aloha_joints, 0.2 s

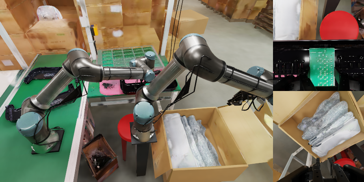R joints -11 -59 79 -87 -77 -152, 83 -911 914, 29 33 -90, -75 66 0, 22. L joints 21 -36 55 -109 -90 -69, 412 -410 806, 0 0 -100, 0 100 0, 59. Camera -503 -207 1670, 71 -8 -70, -11 -99 0
[0.366, -0.623, 0.956, -1.901, -1.571, -1.208, 0.68, -0.184, -1.029, 1.375, -1.519, -1.346, -2.652, 0.25]

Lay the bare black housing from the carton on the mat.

[0.366, -0.631, 0.948, -1.886, -1.571, -1.208, 0.85, -0.184, -1.029, 1.375, -1.519, -1.346, -2.652, 0.25]
